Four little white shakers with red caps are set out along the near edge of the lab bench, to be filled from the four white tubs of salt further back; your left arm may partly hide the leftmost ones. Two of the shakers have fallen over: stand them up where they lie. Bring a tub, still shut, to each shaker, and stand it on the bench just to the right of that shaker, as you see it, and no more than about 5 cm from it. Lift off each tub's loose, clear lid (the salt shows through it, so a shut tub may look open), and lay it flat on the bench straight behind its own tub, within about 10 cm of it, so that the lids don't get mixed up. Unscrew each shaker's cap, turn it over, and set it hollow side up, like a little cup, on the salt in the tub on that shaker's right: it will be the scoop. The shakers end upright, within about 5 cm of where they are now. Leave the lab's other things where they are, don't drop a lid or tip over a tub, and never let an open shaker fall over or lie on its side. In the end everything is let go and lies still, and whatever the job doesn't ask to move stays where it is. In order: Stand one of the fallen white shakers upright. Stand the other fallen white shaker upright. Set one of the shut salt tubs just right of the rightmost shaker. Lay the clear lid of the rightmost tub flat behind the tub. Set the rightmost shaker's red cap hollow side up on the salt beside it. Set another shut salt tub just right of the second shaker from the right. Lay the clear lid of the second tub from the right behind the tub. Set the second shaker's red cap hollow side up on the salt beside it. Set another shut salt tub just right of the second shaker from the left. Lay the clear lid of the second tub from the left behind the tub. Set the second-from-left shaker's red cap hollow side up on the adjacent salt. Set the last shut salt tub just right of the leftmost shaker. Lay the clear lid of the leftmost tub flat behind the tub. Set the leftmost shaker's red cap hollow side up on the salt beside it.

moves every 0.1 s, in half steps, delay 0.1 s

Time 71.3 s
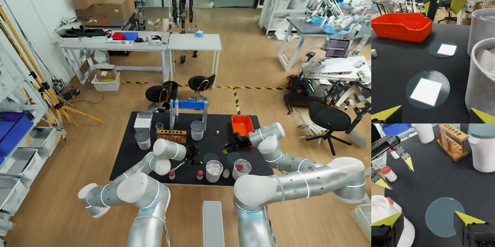C548 R565775433420560504533538586059e660679329 L523790422568569525530505405070e380755335

R488406413460536541500e485476365 L467520396503484478500
R488418403458534541500e475474361 L470542406500484476500
R485426397458532539500 L476562411496484476500
R487442415468524532500 L484566431493486482500e522492410
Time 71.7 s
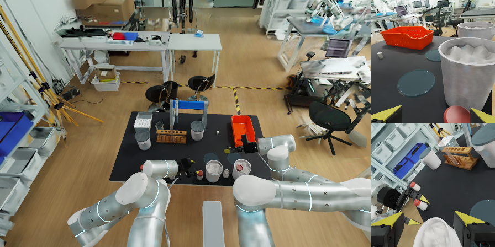C548 R562756417408537512537571560059e658674305 L517793406575555536539506408070e381753304

R490456435478518525500 L488562445493488486500e511492453
R496478466487510513500 L496538468498496494500
R499494488 L505526478494500498500
R502500498 L504506496
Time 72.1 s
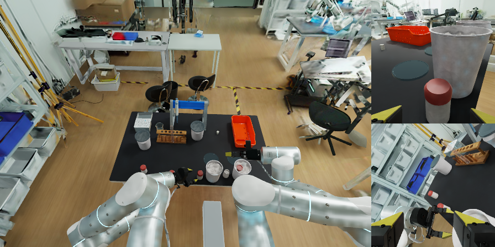C548 R560749406405526517531584545059e652672289 L514802397577550540546500411070e384752293

hold
hold
hold
hold
hold
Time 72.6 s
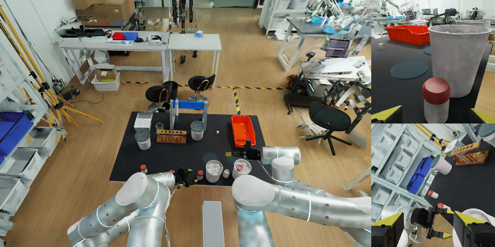C548 R561749406405526517531584545059e652672289 L515802397577550539545500411070e384753293

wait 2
R498500502494502502500 L508508503
R494500502486502507500 L516516507
R486500501473506512500 L529532516
R482502501461508517500 L538546524e521552541
R478502499457508517500 L538546524e523550543
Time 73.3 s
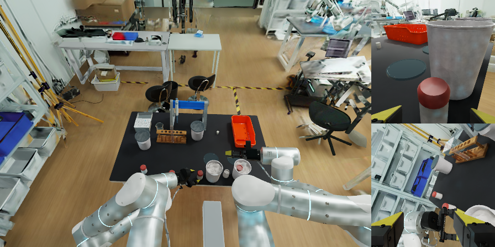C548 R560749407404522518527592530059e653671291 L520806399577550539546499411070e386758296

R474502500455508519500 L534542524
R474500500455506519500 L523526519
R474502500453504519500 L513516513
R474502500453504519500 L503508508
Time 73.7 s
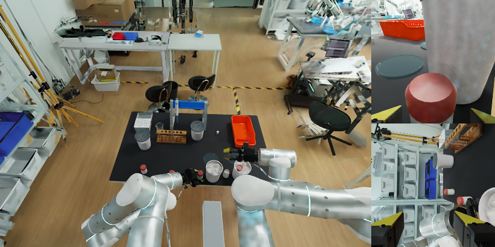C548 R556748408403515518514599495059e654669297 L526813402577550539545500411070e391766301

R472500498453504519500 L500504504
R472500498453502519500 L498502502500500500460
R474500498453500519500 L498500500500500500460
R474500500453500519500e508502536 L500500500500500500470
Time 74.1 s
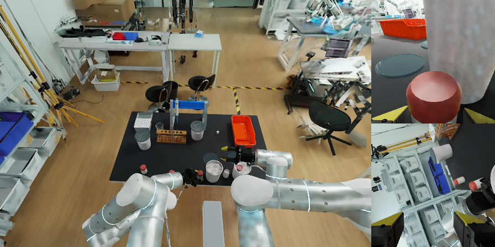C548 R552748408402507518499591459059e655667304 L526813403577550539545500411048e391767302

R474502500453500519500e508504536 L500500500500500500485
R474500500455500521500 L496492500500500500485
R474500500455498521500 L494484500500500500485
R474500500453496519500 L488456501
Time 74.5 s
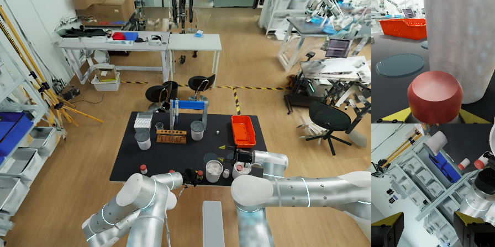C548 R548748409402499519486570430059e656666311 L526813403577550539545499411041e390766302

R474500500453494519500 L484432499
R474502500453494519500 L480398503502498500490
R476504500453494519500 L482380503
R478502499455494519500 L493364516506498500490e465458518
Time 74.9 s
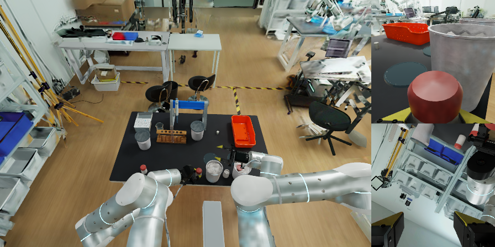C548 R544747409402490518480538410059e656666319 L523800402577551538546498411041e386760302

R478502501455492519500 L504362526506496500490e472472536
R480504501461492515500 L519360539508498499490
R482504503467494512500 L527362546508498499490
R490502501482496507500 L527376546510500499490
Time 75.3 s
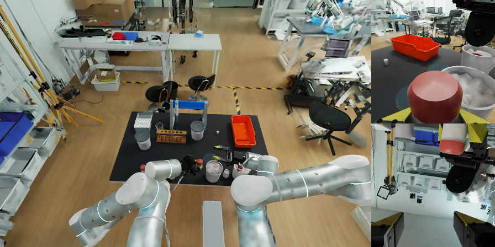C548 R540747410403484518481505402059e656666327 L524777407575552540549496413041e381755308

R494502498 L525390543510500499490e492506589
L514436525508500499490e494498559
L507468510508502499490
L502494500
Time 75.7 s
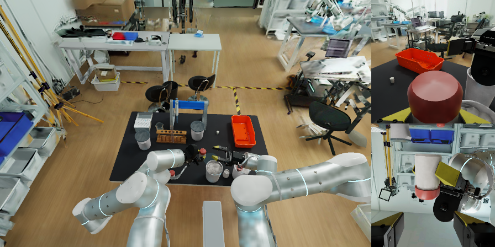C548 R539747410403482517482500402059e656666329 L527761413575550543550499413041e380757321

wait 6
R490502503
R482502505
R460500507
R442502508
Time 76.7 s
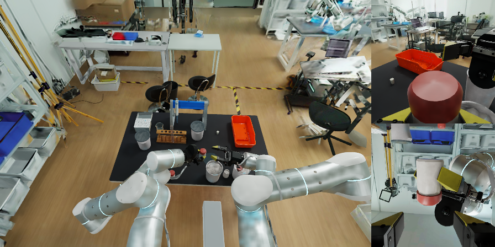C548 R537749411403483518482500402059e657668331 L528761413575550543550499413041e380757321

R436496506
R438494504
R452492503
R464490500 Le495490508
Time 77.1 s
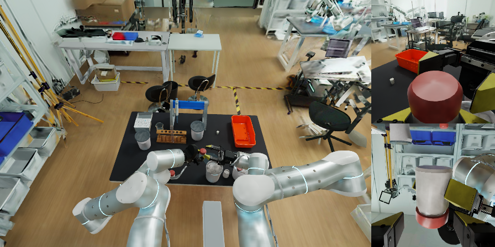C548 R527750413403483518482500402059e658675337 L528761413575550543550499413041e380757321

R480494499 Le493490508
R488496499
R494498498500500500465
R496498498500500500465
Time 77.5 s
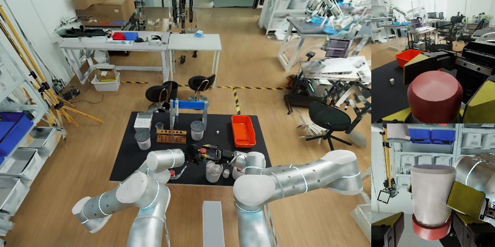C548 R524749414403483518482500402052e659677339 L528760413575550543550500413041e379756322

R498498498500500500479
R500498500500500500483
R500498500500500500483
R500498500500500500483
L500502498500502500490
R500498498500496500490 L500502498500504500490
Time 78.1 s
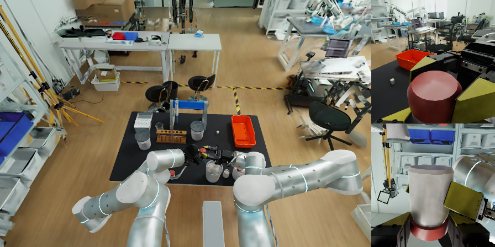C548 R523749413403483517482500402042e658677340 L527760414575550543550499413041e379756322

R500498498500484500490 L502502498500512502490
R500500498502474500490 L500504498500520502490
R500504500502466500490 L500508500500528502490
R500508500500460500490 L500510498498534502490
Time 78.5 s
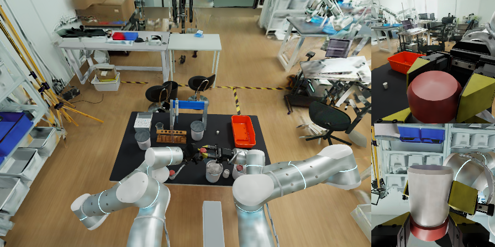C548 R523748412402482505495500400042e656674346 L528759413580549535540500408041e377753325

R500510502502456498490 L500514500498534502490
R500510504502456496490 L500514502498534502490
R500508506502456498490 L498512502498534502490e491476545
R498506506502456500490 L496508504500532502490e493476549
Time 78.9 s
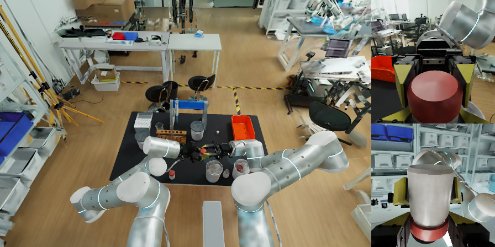C548 R524748411405482475526499403042e649671362 L528759412586549512514500401041e375749333

R499506508502458498490 L496510506500532504490
R499504510502458498490 L497508508500534502490
R499502510502466500490 L497506508500528502490
R499510512504474498490 L499500512502518500490
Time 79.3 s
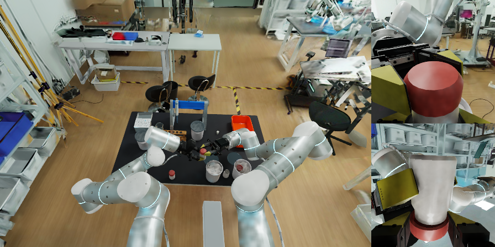C548 R524747410417481448553500415042e642674377 L528761410586550490489499401041e375745342

R502504506502484496490 L499504512502510500490
R500498506500494498490 L497508510
R504492502 L497510508
R504490500 L498512504
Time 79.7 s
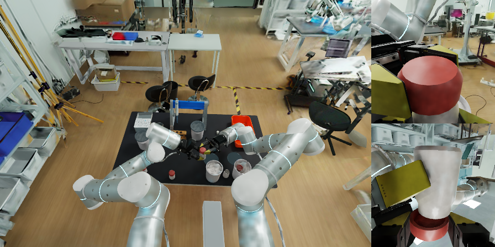C548 R523747411422482440561501421042e638675383 L528762411585550485483499402041e375744346

R504492500 L498510504
R504498498 L498504506
R502500496 L496500506
R502502496 L496498506
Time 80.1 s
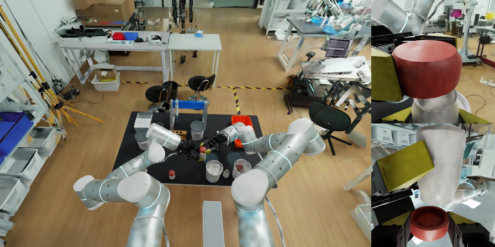C548 R523745412422482440561501421042e638675382 L528764411585550484482499402041e375745345

R504502498 L496498506
R504502498 L498498506
R502502498 L498498506
L498498504
hold
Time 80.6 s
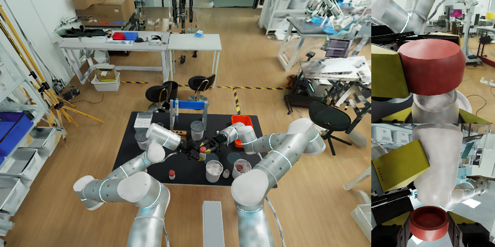C548 R524745411422482440561500421042e638674382 L528764411585550485483499402041e375745345

hold
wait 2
R512500507504500500490 L496506500
R523500515510502501490 L492510501
R535506520533510510490 L488522497500494502490
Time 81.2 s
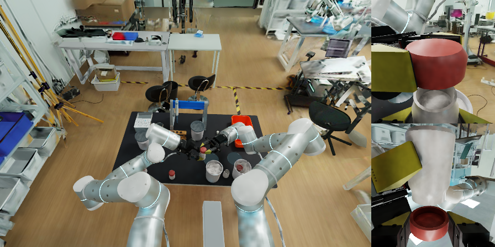C548 R525746411423483439562502421042e639674381 L527764412585550485483500402041e375745344

R541510517551516519490 L485532491498490502490
R541514509568522524490 L489538477498486500490
R534518498580522527490 L492540470498480500490
R531514486586518529490 L494540462496480500490
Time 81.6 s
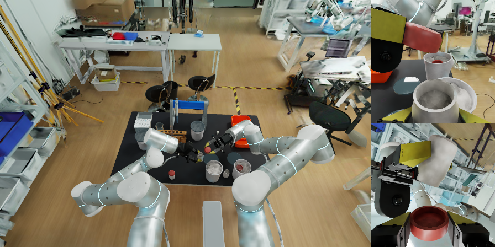C548 R532751413417498444550544425042e647676370 L525770412586551494492501400041e375747336

R529512486586514527490 L494540462496480500490
R529512486586510523490 L494540464496478500490
R529514488587506521490 L496540464496480500490
R523516489589502518490 L496540466496480500490
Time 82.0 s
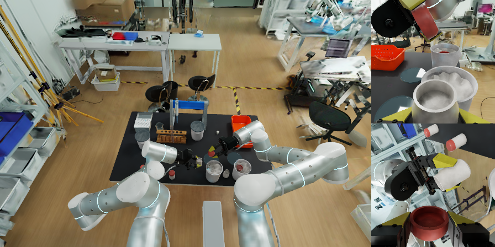C548 R538756410413517454534589469042e657682350 L523778407585552508508501400041e376749322

R519518489589498516490 L496540470498480500490
R513522485589492514490e518536411 L500542476498480498490
R507526488589490510490e513538415 L505544482496478498490e519520455
R505528486588486504490 L505550490496478498490e524524460
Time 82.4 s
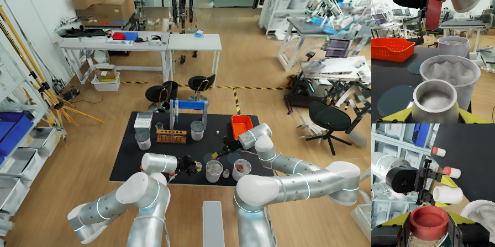C548 R542763408412535468523591535042e662691331 L522786403583552521524502403041e379753310

R503526484586482505490 L505554492498480498490
R503528488586478501490 L504554494496478498490
R503530488586476497490 L504556494496478498490
R503526488580474495490e496530438 L504550496498480498490
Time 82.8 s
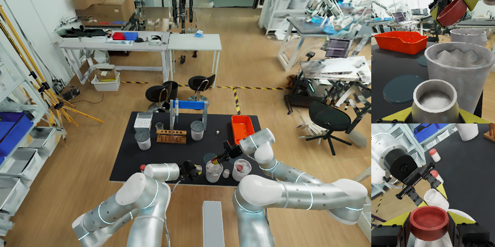C548 R543772406416552483512547587042e664700317 L523795403579551534539501408041e385759302

R503524488572474493490e494524442 L504550494496482498490
R501518488548482495490 L500536496498486498490
R497508490528490498490 L500526496498490498490e508506496
R500504498514496499490 L500514496e496500506
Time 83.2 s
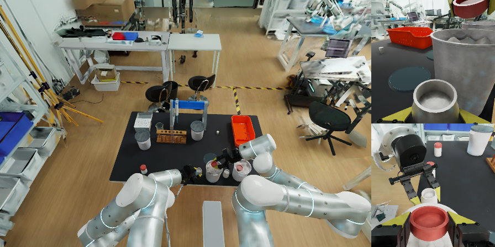C548 R544777404421561495496503600042e663705307 L523802403576549543550500413041e391764295

L504508494
L504502496
L502502498
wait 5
R498510500 L504508500
R494518500 L506514500
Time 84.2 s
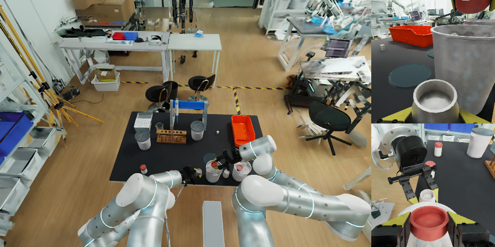C548 R544777403421561497495499600042e662707305 L523804403575550544550500414041e391764296

R490536499 L512528499
R486550499 L514538499
R488550497 L512540497e505514518
R492544499 L508534497e501510518
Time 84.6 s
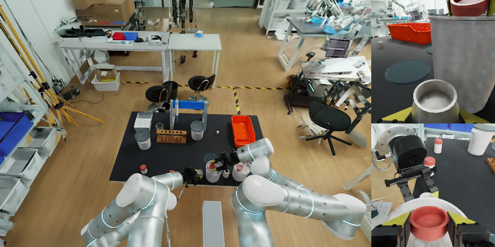C548 R542784403421561497496499600042e662711307 L525809403575549544551500414041e393767297

R498530500 L506524500
R500520500 L504514500
R502510502498500498514 L502504500500502500528
R502506502498500500508 L502500498500502500528
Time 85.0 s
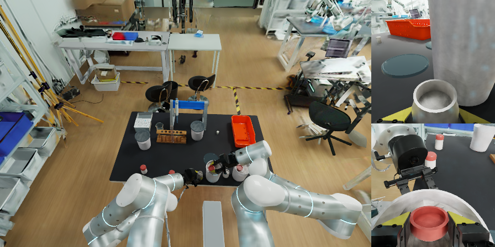C548 R541789403421561497496500600044e662714309 L526813403575550543550500414045e393768299

L502500498500500502520
hold
hold
R502500500
